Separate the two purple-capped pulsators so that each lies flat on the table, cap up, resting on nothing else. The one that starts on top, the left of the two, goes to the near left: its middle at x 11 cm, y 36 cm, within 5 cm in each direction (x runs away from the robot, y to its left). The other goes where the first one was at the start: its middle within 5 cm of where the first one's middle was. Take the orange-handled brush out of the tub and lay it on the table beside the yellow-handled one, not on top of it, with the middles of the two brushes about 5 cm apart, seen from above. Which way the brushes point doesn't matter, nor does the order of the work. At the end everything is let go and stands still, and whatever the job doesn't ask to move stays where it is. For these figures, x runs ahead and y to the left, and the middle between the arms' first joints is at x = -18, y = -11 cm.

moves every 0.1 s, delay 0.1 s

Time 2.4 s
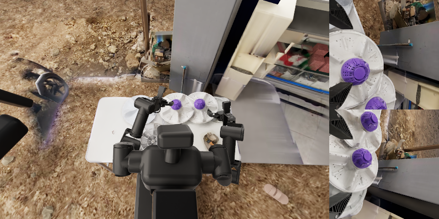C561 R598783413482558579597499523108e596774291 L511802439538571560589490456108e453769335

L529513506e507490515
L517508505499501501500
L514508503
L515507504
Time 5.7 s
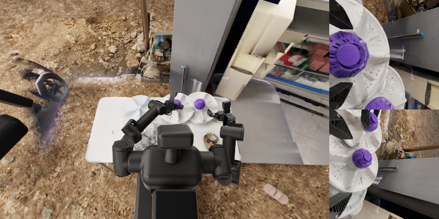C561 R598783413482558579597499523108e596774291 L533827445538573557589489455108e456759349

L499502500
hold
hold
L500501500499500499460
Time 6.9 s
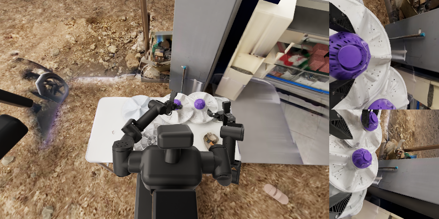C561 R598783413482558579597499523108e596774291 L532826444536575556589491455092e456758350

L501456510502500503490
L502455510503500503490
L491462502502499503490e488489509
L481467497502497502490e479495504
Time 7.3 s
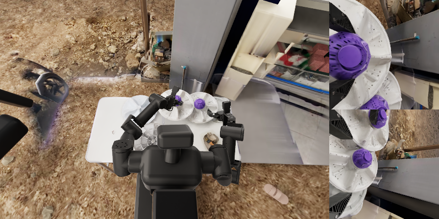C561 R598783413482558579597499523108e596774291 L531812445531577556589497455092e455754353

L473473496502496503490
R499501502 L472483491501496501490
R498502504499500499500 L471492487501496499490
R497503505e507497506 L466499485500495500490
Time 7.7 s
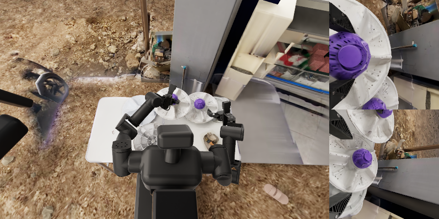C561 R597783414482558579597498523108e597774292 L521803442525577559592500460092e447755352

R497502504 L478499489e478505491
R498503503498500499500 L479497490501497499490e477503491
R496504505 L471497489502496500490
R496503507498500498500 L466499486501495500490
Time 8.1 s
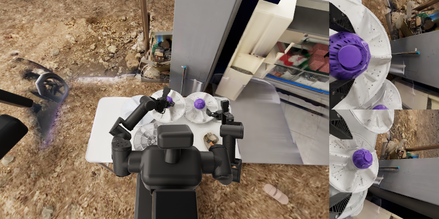C561 R596784415483560578597498523108e598773294 L510804436522577560594500465092e438758346

R498503505 L478499490500497499490
R497502506499500499500 L479498491500497499490
R497504506498500499500 L472497488501496499490
R495504507497500498500 L465498486501495500490
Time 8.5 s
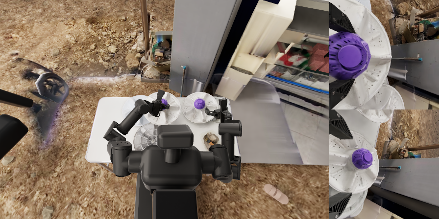C561 R595786417484562577597497523108e598773297 L499804430519577561595500470092e429760340

R497502506 L477499490500496500490
R495502507499500499500 L478498490500496499490
R496505507498501498500 L472497487501496499490
R494506509497500498500 L464499486501495500490
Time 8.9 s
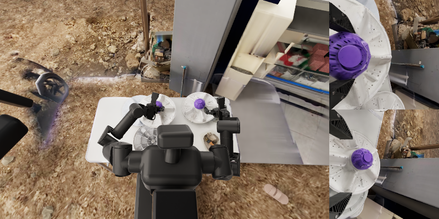C561 R594787419485564576597495523108e598772300 L491804426517577562597500474092e423762333

R495504507 L477499490500496500490e488503482
R496503507498500499500 L477498490500496500490e489502482
R496505508497501498500 L473497487501496499490
R493505510497500497500 L465499486501495500490
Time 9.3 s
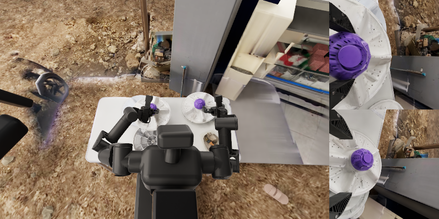C561 R591789422487567573597494523108e598772305 L478804419513577563598500480092e415762324

R495503507 L477499490501497500490
R495503507499500499500 L478499489500497500490
R496505508498501498500 L472498487500496500490
R493506510497500498500 L465499486501495500490
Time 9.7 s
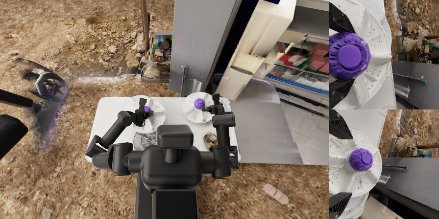C561 R589791425489569571597492523108e597771310 L467805414509577563599500485092e408759316

R495504507 L477498490501497500490
R496503507498500499500 L477499489500497500490
R495505508497500498500 L471498487501495499490
R493505511497500498500 L464499485501495500490
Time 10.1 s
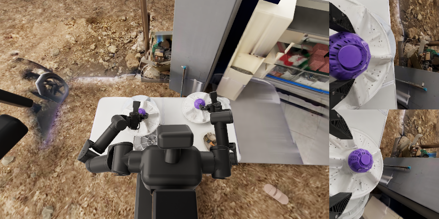C561 R587793428491572569597490523108e597770315 L457805408506577564600500491092e401755307

R495504507 L477500489500497501490
R495504506497501498500e516488510 L477499489500497501490e491491481
R494505508496501498500e523483515 L472497487501496500490
R499503510496501497500e518483518 L464499485501495501490
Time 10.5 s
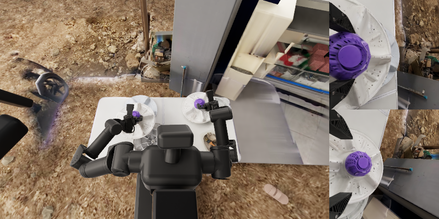C561 R584796431491574567597490524108e597769318 L448805403503577564600500495092e396751299

R501501508498501497500 L476499489500496500490
R497503507498500498500 L476499489500497500490
R495506508497500499500 L472498487501496500490
R495506510497500498500 L464499485501495501490
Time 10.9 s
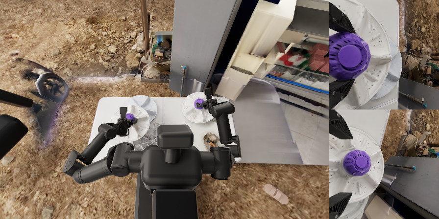C561 R583797434495577564596487523108e601764324 L435805397499577564600499502092e391744289

R496504507 L477500489500497500490
R495505506 L475499489500496501490
R496507507498500499500 L471498487501496500490
R495509508 L465499484500495501490
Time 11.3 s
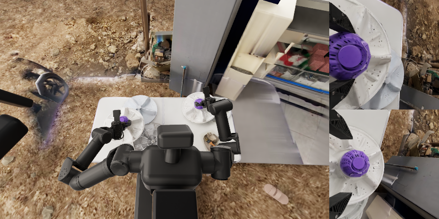C561 R582799437497578562596486523108e600762328 L426805392496577564600500506092e390740281

R496505507 L476499489500496501490
R497506506499500499500 L477498490501497501490
R498507507 L472498488501497500490
R496508508499500499500e504492509 L464499485500495500490
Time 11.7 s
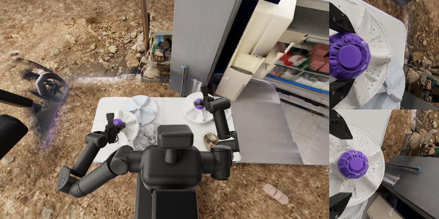C561 R580803440498580560596485523108e599761331 L414805386493577564599500512092e393738270

R498506505e506492507 L475498490500496501490
R501505505 L476504490500496501490
R500506505499500499500 L473509488501496500490
R499508505 L466512485501495501490
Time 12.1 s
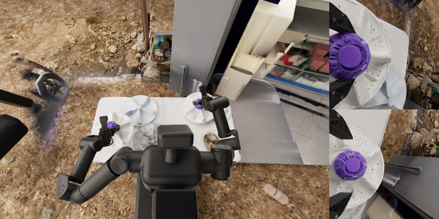C561 R580805442499580559596484523108e600759333 L404807380489577563599500517092e395736263

R499505505 L478507491500497501490
R499505504e506494503 L486515495
R499506504e507493504 L489524497501499500490
R503506503 L488530494
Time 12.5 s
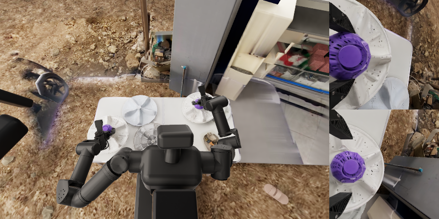C561 R579808443499581559596485523108e600758334 L395813376486577563598501521092e398736259

R500505502 L493522497500498499490
R500504502 L496516501
R500503502 L499513503
R500502502e506493504 L500512503
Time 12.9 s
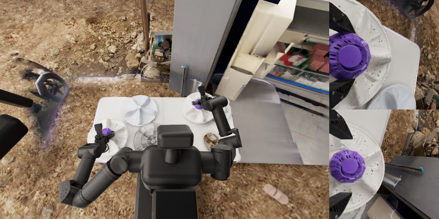C561 R579810444499581559596484523108e601757334 L393823374485577562597500523092e399739259

R500502502e507492504 L500510503
R504502502 L500507503e504508501
R501502501 L500505503e504507500
L500505503
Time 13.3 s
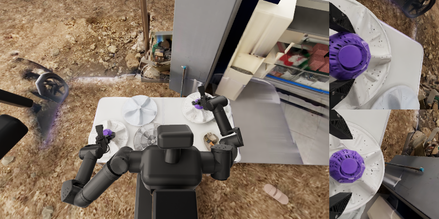C561 R579810445499581559596484523108e603756335 L393827374485577562597500523092e400741260

R500501501 L500505503
L500505503
R501501501e505494503 L500503503
Re505494503 L499500503
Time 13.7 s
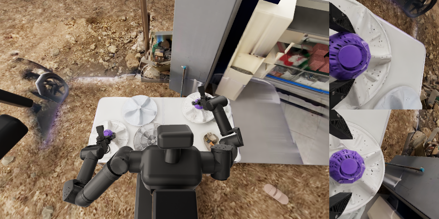C561 R579811445499581559596484523108e603755335 L393830374485577562597500523092e401742260

R503500501 L499499502
hold
hold
R500504501500500499500 L499499501501500501516
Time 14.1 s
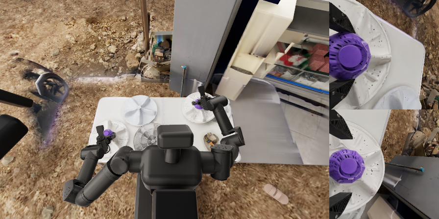C561 R579811445499581559596484523108e604754335 L393830375485577562597500523092e401743260

R500509502500500498500 L499499501500500501516
R501513502499500498500 L500500500500500500515
R500514502499500498500 L501500500500500500508
R501515503 L500487500
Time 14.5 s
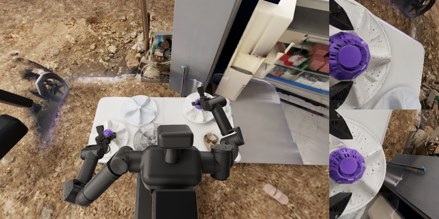C561 R579814446501581559596482523108e604754336 L393830375485576563597500523105e401743260

R500517502500500499500 L500475499
R502517501 L500467499
R501515500 L500467499
R501513499 L499469500
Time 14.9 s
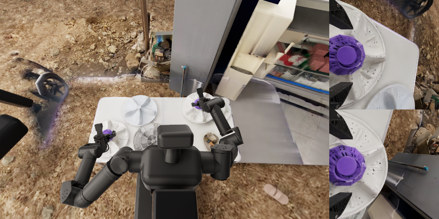C561 R580820447502581559595480523108e603755336 L393822375485576563597500523108e400740259

R500509499 L499479499
R500508499 L499484499
R500507499 L500486498
R500506499 L499486499
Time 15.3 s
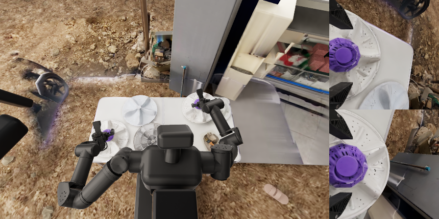C561 R581823447502581559595480523108e602755336 L393811375485576563597500523108e399737257

R500505499 L500489499
R500505499 L500491498
R500504499 L500492498
R500504499 L500493498
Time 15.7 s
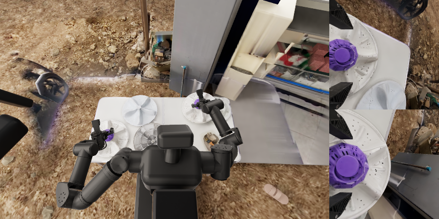C561 R581825447502581559595480523108e602756336 L393807375485576563597500523108e399735256

R500504499 L500493499
R500504499 L500494499
R500504499 L500496499
R500502499 L500499498
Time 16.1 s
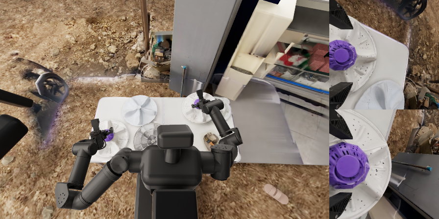C561 R581826447502581559595480523108e602756335 L393804375485576563597500523108e399735256

R499502499 L500500498
hold
L501501499
L501501498
L501501498
L501501498
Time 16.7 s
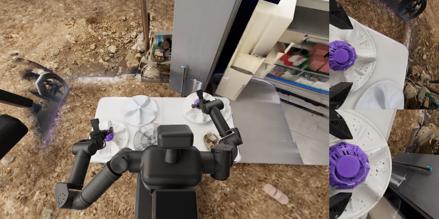C561 R581826447502581559595480523108e602756335 L392804375485576563597500523108e399735256

L501501499
L501501499
L501501499
L501501499
L501501499
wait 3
R500500500500500499460
R500500500500500499460
R500500500500500500460
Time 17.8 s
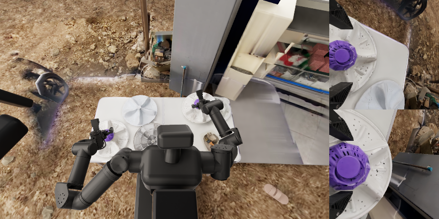C561 R581827447503581559595480523099e602756335 L393804375485576563597500523108e399735256

R502500500500500500460
R502500500500500500460
R502500500500500499460
R502500500
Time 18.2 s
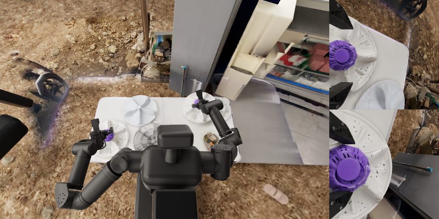C561 R581827447502581559595480524094e602756336 L393804375485576563597500523108e399735256

R502500500
R502500500
R502500500
R502488502500501502490
R502476504500501503490
R493461510501501506490
R484451515502500508490
R471465512503500507490
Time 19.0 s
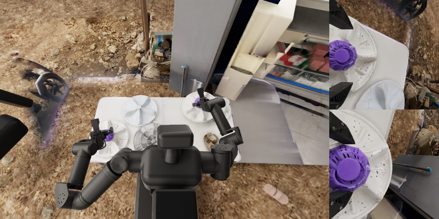C561 R579819447499583556596485523094e602755337 L393804375485576563597500523108e399735256

R465482507503500505490
R458494501501499505490
R460496500500500504490
R461494502501500504490
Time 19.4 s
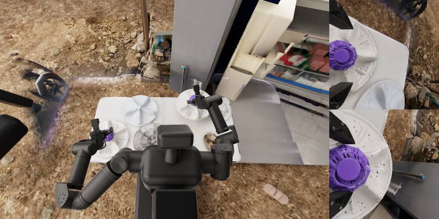C561 R566814448494582557597490523094e596756339 L393804375485576563597500523108e399735256

R460495501501500505490
R477496501501500503490
R476497501501500503490
R470497501501500503490
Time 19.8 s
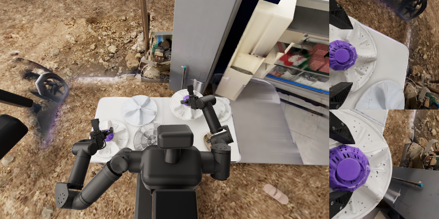C561 R554814447492582557597494523094e589759340 L393804375485576563597500523108e399735256

R459498500500500505490e486501505
R466509501501500504490e491500503
R475517503
R480520500500500502490
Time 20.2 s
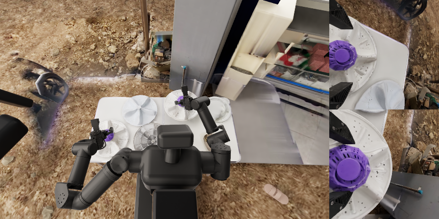C561 R541817446489581557597498523094e584760341 L393804375485576563597500523108e399735256

R483513499
R492510502
R497510503
R499510502e505498501
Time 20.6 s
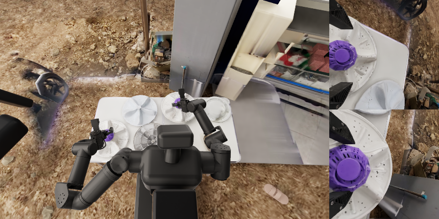C561 R536824446487581557597499523094e581761340 L393804375485576563597500523108e399735256

R498508502e506497502
R501505503
R500502504
R499502504
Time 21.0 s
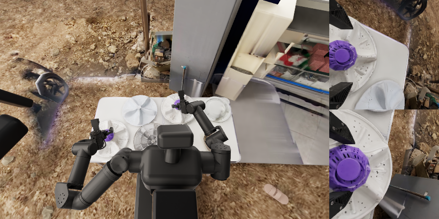C561 R536829445488582556597499523094e583761341 L393804375485576563597500523108e399735256

R499502504
R498503503
R498502501
R498501499e505497502
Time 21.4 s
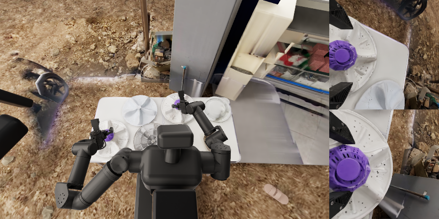C561 R537830446488581558597499522094e582760341 L393804375485576563597500523108e399735256

R498501499e505497502
R498501499
R498501499
R498501499
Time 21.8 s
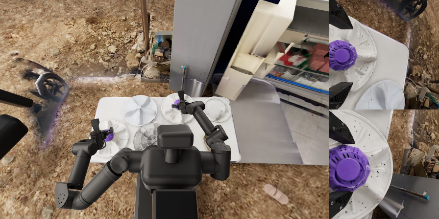C561 R536830447488581558597499523094e583760341 L393804375485576563597500523108e399735256

R498501499
R499501499
R499501498
R498500498500500501515
R498500499500500501515
R499500499500500501513
R500499500500500500507
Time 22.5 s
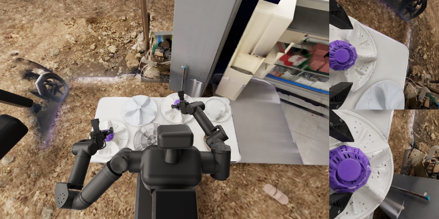C561 R536831446487581558597499523103e583760341 L393804375485576563597500523108e399735256

R500487499
R500475498
R501459499e512494502
R502451498e512493504
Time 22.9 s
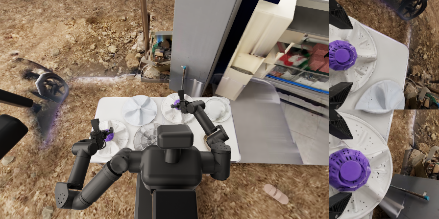C561 R536825444487582557597499523108e585759341 L393804375485576563597500523108e399735256

R509448491500498500500
R514451482498497500500
R521470478497497498500
R521488475496497498500
